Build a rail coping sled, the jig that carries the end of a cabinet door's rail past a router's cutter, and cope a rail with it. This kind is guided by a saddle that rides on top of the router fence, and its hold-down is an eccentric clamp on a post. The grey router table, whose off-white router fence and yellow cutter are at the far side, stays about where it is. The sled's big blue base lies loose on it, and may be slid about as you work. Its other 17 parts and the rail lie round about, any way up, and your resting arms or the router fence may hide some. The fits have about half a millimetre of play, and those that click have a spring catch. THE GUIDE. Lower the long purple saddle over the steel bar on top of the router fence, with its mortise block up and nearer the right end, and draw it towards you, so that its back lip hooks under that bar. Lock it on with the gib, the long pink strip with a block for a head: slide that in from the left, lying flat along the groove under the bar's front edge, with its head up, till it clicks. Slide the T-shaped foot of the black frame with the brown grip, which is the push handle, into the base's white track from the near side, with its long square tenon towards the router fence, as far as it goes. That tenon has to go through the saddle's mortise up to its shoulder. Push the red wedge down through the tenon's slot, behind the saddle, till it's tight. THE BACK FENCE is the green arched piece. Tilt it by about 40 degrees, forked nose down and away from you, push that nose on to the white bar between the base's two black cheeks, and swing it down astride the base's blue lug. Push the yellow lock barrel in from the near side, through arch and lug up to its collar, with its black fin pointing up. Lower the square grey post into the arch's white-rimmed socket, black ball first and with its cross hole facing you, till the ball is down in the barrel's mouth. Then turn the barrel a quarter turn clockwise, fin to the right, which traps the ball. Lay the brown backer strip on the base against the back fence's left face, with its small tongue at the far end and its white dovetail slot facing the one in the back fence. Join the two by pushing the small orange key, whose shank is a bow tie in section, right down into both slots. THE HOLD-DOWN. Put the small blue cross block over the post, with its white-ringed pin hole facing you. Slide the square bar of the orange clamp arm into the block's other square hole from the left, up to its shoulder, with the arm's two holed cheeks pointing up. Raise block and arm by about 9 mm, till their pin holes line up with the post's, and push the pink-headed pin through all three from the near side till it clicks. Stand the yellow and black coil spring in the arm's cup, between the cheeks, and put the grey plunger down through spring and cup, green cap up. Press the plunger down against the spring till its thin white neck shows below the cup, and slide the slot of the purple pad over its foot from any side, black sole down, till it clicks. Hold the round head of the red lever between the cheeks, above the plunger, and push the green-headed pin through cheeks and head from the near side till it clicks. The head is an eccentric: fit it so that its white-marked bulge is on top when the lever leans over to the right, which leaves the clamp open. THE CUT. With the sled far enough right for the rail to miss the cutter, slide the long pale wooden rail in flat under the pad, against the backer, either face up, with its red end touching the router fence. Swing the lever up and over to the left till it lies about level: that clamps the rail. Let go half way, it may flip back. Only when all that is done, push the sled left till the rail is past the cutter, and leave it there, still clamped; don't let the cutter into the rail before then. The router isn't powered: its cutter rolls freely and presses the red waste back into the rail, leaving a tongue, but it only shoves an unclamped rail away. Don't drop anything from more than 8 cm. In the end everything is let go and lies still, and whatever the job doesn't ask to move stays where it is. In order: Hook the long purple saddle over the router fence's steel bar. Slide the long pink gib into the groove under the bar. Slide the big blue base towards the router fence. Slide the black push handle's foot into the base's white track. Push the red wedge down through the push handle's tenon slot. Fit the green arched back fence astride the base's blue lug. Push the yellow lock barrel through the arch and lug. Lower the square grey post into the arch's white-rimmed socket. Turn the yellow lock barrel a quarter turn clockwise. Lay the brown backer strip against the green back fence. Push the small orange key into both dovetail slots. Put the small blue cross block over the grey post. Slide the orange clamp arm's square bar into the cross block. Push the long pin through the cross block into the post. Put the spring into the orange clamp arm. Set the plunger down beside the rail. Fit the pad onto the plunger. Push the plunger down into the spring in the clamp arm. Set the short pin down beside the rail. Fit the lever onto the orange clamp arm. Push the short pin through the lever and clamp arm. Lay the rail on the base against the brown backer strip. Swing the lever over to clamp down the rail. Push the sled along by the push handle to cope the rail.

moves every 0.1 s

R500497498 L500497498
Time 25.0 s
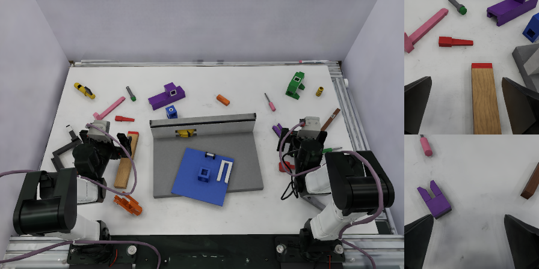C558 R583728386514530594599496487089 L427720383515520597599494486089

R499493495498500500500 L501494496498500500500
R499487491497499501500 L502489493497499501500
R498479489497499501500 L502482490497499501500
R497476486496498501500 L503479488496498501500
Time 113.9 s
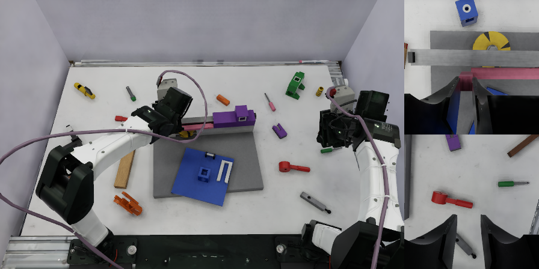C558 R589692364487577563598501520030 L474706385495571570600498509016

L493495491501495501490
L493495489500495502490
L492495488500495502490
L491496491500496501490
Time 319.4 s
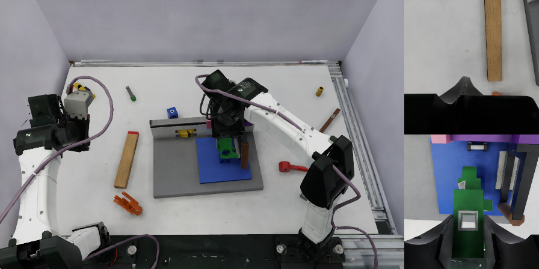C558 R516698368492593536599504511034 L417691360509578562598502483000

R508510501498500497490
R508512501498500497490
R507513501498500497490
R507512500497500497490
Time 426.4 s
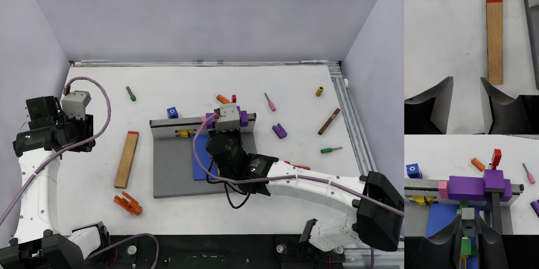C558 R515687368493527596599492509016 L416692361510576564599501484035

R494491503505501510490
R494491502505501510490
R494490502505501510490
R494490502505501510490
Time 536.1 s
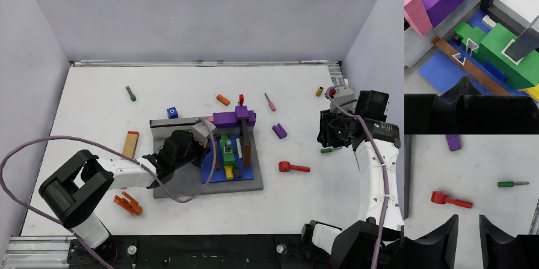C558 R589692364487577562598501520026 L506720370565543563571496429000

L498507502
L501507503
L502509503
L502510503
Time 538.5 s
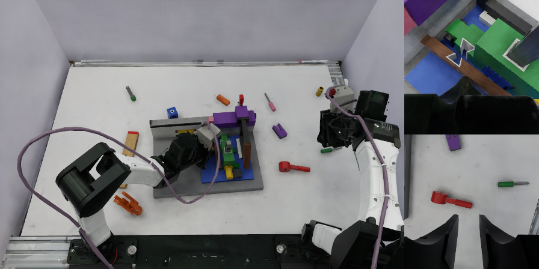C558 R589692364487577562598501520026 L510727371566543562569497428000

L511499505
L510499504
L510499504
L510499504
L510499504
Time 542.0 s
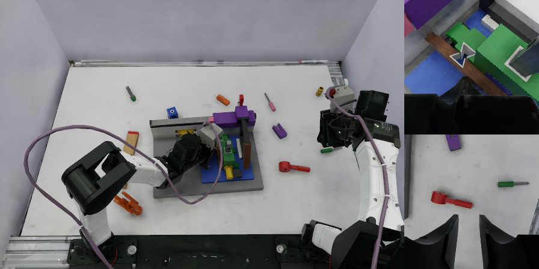C558 R589692364487577562598501520026 L512728372564542564572497431000

L495500490
L495500490
L495500492
L495500495
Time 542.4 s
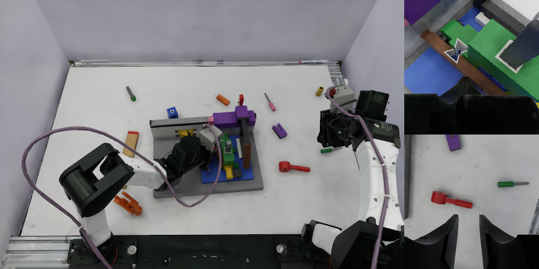C558 R589692364487577562598501520026 L512727370566541563571496430000

L495502499
L495504500
L495505500
L495505500
L495505500
L495505500
L495505500
L495505500
L495505500
L496504500
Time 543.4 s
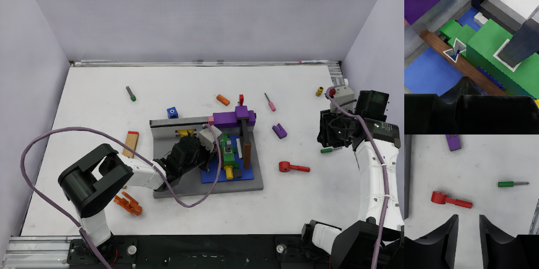C558 R589692364487577562598501520026 L512727370566541563570496429000

L497503500
L497503499
L497503499
L497503499
L498503500
L498503500
L498503500
L498502500
L499501500500500501500
L499500500500500500500
L501500500
L502500499
L503499498
L503500498
L502500499
L502499498
L501500499
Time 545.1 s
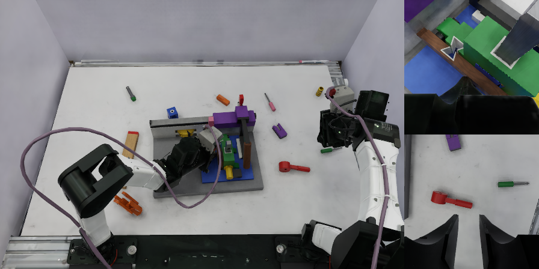C558 R589692364487577562598501520026 L512727369566541563570496429000

L501499498
L501500498
L501499498
hold
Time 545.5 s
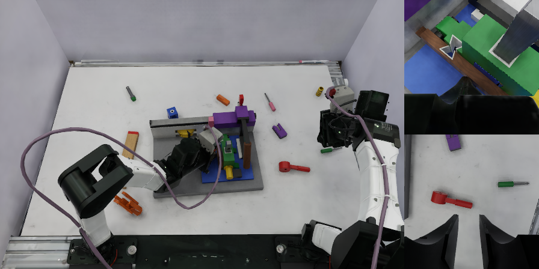C558 R589692364487577562598501520026 L512727368566542563570496429000

hold
hold
hold
hold
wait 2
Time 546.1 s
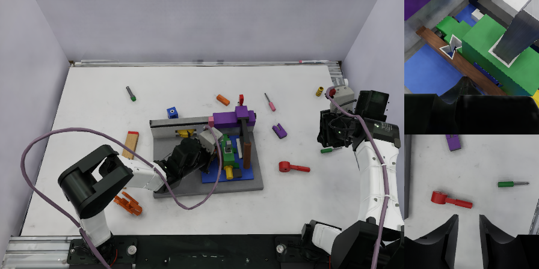C558 R589692364487577562598501520026 L512727368565541563571496430000

hold
L502499500
L502499499
L503499498
L503499498
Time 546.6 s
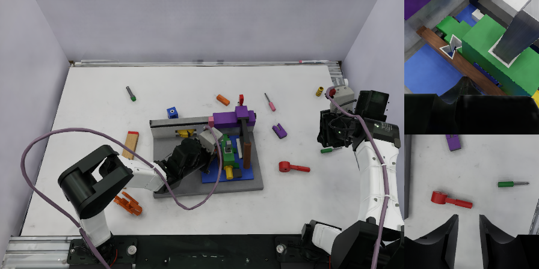C558 R589692364487577562598501520026 L512727368565541564571496430000

L503500497
L503499496
L503499496
L503499497
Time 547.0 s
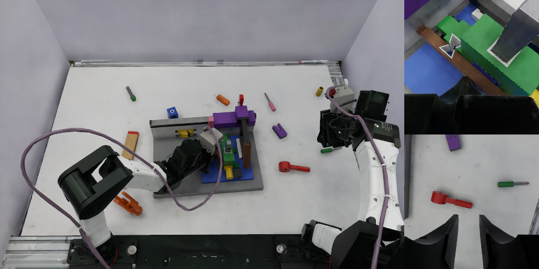C558 R589692364487577562598501520026 L512727368564541564572496431000

L503500498
L503500498
L503500498
L503500498
L503500498
L503500498
L503500498
L503500498
L503500498
L503500498
L503500498
L503500498
L503500499
L502500499
L502500499
L502500499
L502500499
L502500499
L502500499
L502500499
L502500499
L502500499
L502500499
L495494497
L489489496
L483478495
L478467497
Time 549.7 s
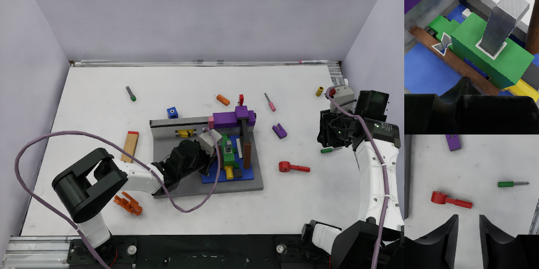C558 R589692364487577562598501520026 L513723364569539560568493427000

L473460512506498504500
L469464524510496509500
L464466541515495515500
L463461553519494518500
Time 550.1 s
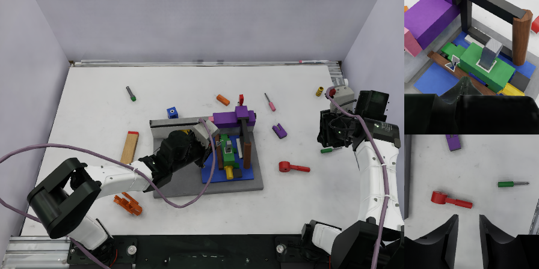C558 R589692364487577562598501520026 L510708368572532561564500424000

L464452559522494519540
L464446560524495519540
L464447559523495519540
L462450559522494520540
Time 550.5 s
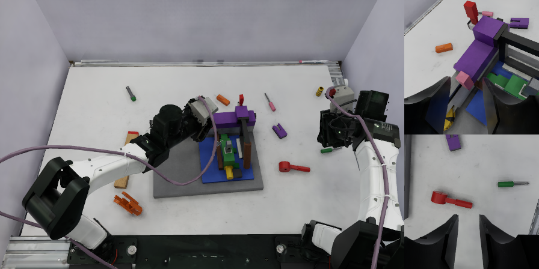C558 R589692364487577562598501520026 L506689383570523567563523426048

L463453559521493521540
L464457561520492521534
L466465564518492522512
L466474567515491523506
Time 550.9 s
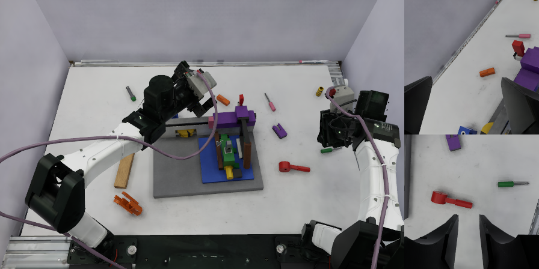C558 R589692364487577562598501520026 L502669399568513572560547435088

L469487565510490522500
L472495561507490519500
L474502558504490517500
L475509543501491514500
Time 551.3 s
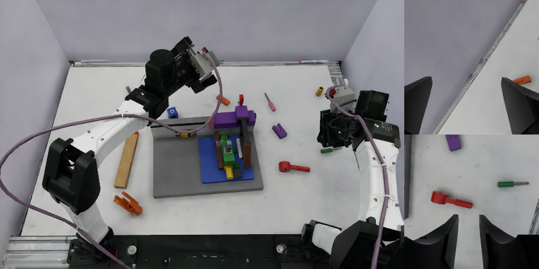C558 R589692364487577562598501520026 L501662415565511575555560443088

L478522541496490511500
L482533540492490509500
L487538546490490507500
L488550542486490505500
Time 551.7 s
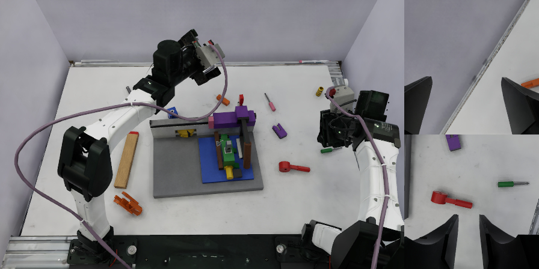C558 R589692364487577562598501520026 L504666424565515575553561442088

L487557535483489502500
L488559527481489500500
L485543522485489500500
L487541518484489498500
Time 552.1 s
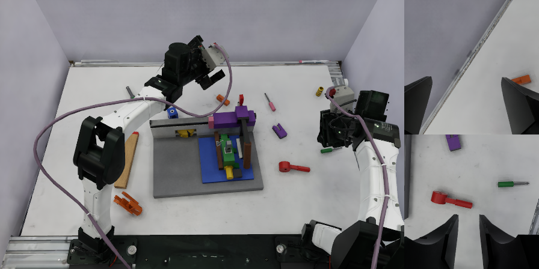C558 R589692364487577562598501520026 L507680429564524573555552434088

L489542515484489497500
L492547515482489496500
L494555513480489497500
L495559511479489496500
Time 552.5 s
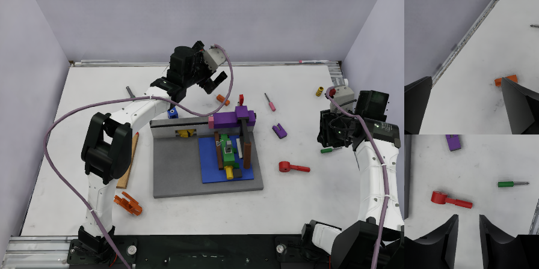C558 R589692364487577562598501520026 L510691431564530571560538430088

L492551509482489498500
L494549506482489497500
L496548506482489496500
L492536507486490498500
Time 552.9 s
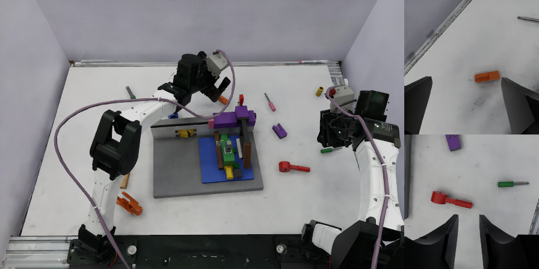C558 R589692364487577562598501520026 L514704430564537567564523427088

L492538507485490498500
L492538506485489499500
L489530508489490500500
L489533505488490501500
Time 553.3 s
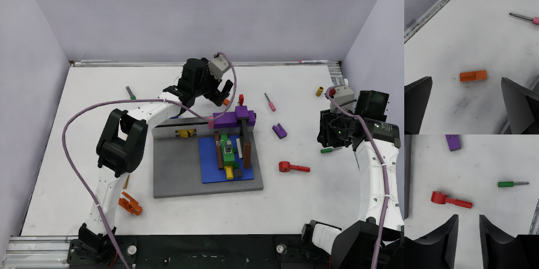C558 R589692364487577562598501520026 L517711429565540565567512426088

L488535504488490501500
L486530506489490502500
L486531506490491502500
L486528506491491502500
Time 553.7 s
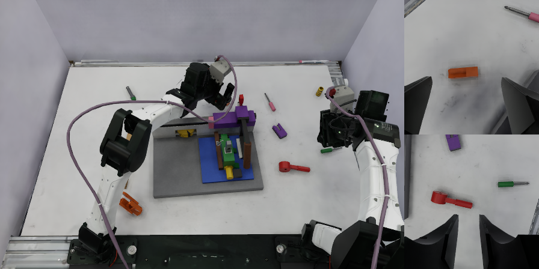C558 R589692364487577562598501520026 L519717427565544563568503427088

L486525506492491502500
L486523508493491503500
L486523511495492504500
L486523513496492505500
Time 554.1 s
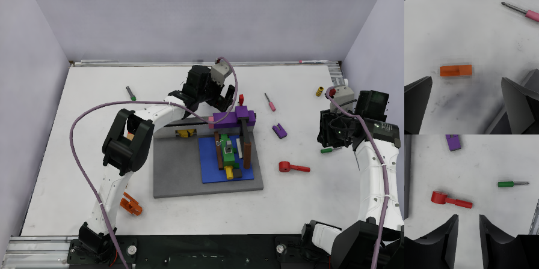C558 R589692364487577562598501520026 L520720426565545561569498428088

L484520514497493505500
L484518515498493505500
L484517515499493505500
L483514515499492505500
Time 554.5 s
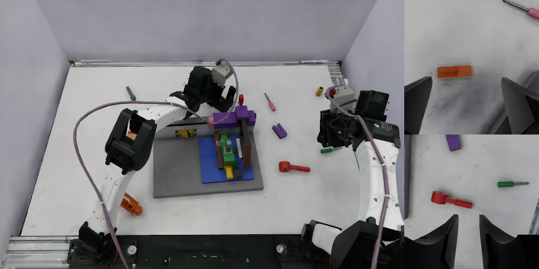C558 R589692364487577562598501520026 L521723427565546561569498428088

L482513514499492505500
L482511513499493505500
L482508514500493505500
L482509514500493505500
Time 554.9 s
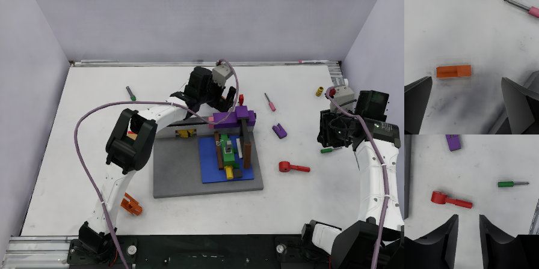C558 R589692364487577562598501520026 L521723427565546561569497428088

L482509513500493505500
L481510513500493506500
L481510513500493506500
L481510513499493506500
L481510513499493505500
L481510513500493505500
L481512512499493506500
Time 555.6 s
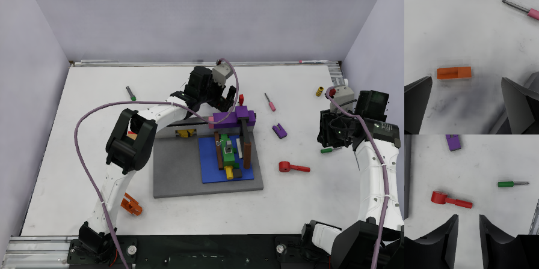C558 R589692364487577562598501520026 L521723427565546561569497428088

L481512512499492506500
L481512512499492506500
L481512512499492506500
L480512513499492506500
L479512513499492506500
L481512512499493506500
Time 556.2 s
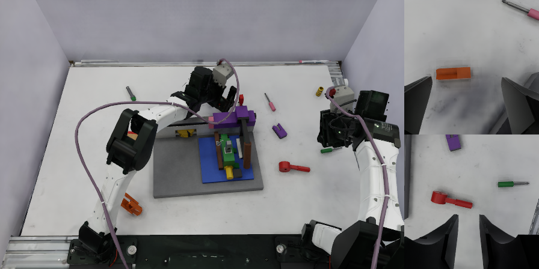C558 R589692364487577562598501520026 L522723427565546561569497428088

L483511510499493506500
L483511510499493506500
L483511509499493506500
L482511510499493506500
L482511510499493506500
L482511510499493505500
L482511509499493505500
L482511509499493505500
L482511509499493506500
L482511509499493506500
L482511509499493506500
L482511510499493506500
L482511510499493506500
L484510508499494505500
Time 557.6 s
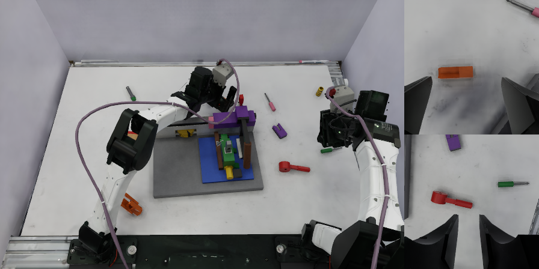C558 R589692364487577562598501520026 L521724428563547562571498429088

L485509508499495504500
L486508508499495504500
L486507508499495504500
L486507508499495504500
L486507508499495504500
L486507508500495504500
L486507508500495504500
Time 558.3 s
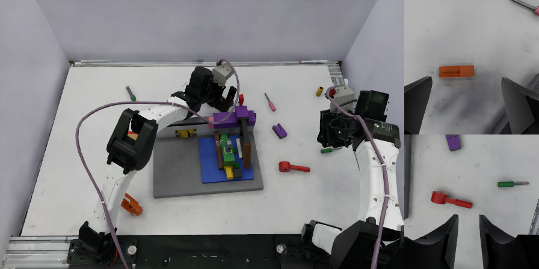C558 R589692364487577562598501520026 L521724428562547562571499430088

L487507507499496504500
L488506506499497503500
L488506506499497503500
L489505506500497503500
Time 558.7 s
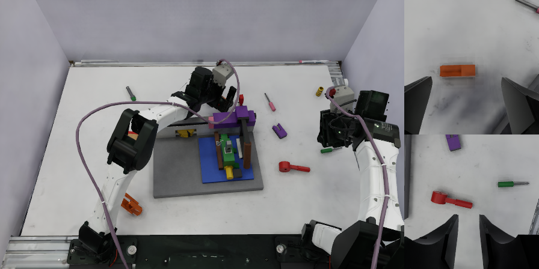C558 R589692364487577562598501520026 L520725428562548562572499430088

L489505506500497503500
L489505506500497503500
L489505506500497503500
L489505506500497503500
L489505506500497502500
L491503505
L494501503
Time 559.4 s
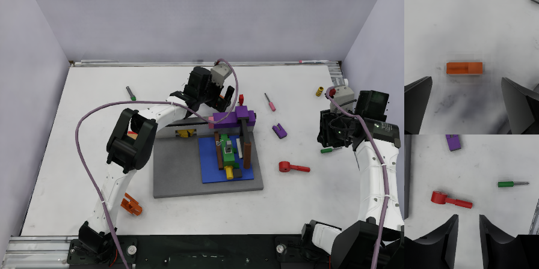C558 R589692364487577562598501520026 L518726429559549564573500432088

L498501501
hold
hold
L502507502500500501490
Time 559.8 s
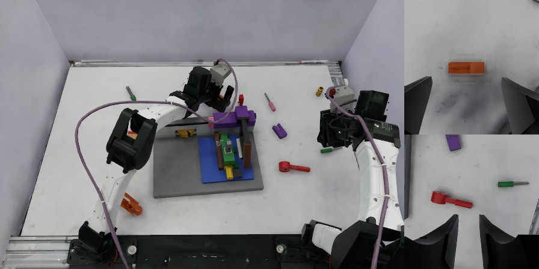C558 R589692364487577562598501520026 L517726430559549564574500432087

L504513505500500501490
L506518508501500501492
L506519507
L505512505
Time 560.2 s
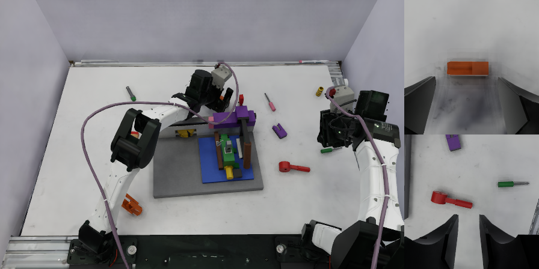C558 R589692364487577562598501520026 L518733431558552563574500433079

L507504506
L509497508504500499500
L510495509504500498500
L509498507503500499500
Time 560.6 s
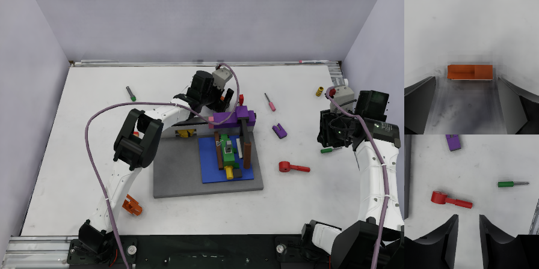C558 R589692364487577562598501520026 L519735433557551564574501433079

L509502505
L509502503
L508502502
L508501500
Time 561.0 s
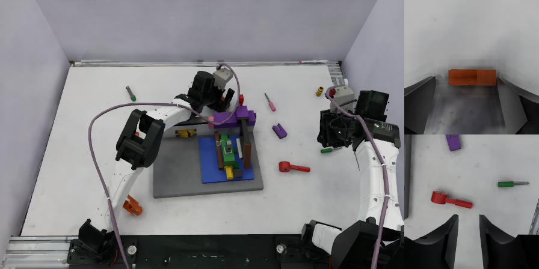C558 R589692364487577562598501520026 L519737434557551565575501433079

L508499500
L508498499
L507498498
L507498498
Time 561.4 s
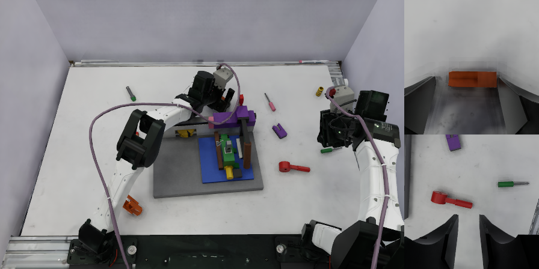C558 R589692364487577562598501520026 L520737435557551565575501434079

L507498498
L507498498
L507498498
L506498498
L505498498
L504498499
L504498499
L504498499
L504498498
L505498498
L504498499
L503499499
L503498499
L503498499
L503498499
L503498499
L503498499
L503498500
L503498499
L502498500
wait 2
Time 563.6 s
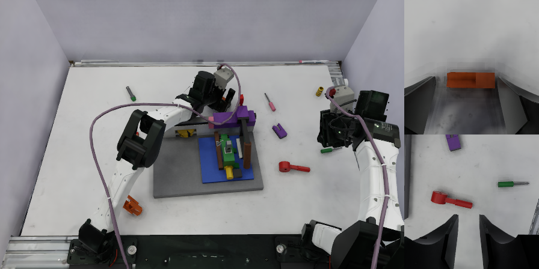C558 R589692364487577562598501520026 L520737435557551565575501433079

L501498501501500499460
L501498501501500499460
L501499501501500499460
L501499500501500499460
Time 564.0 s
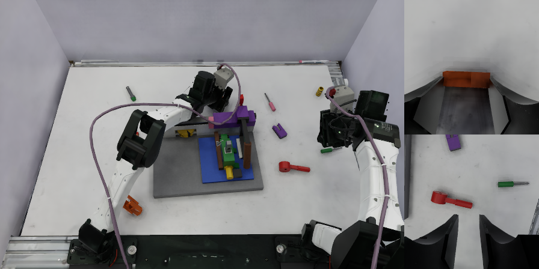C558 R589692364487577562598501520026 L520737435557551565575501433055

L501499500501500499460
L501499500501500499460
hold
hold
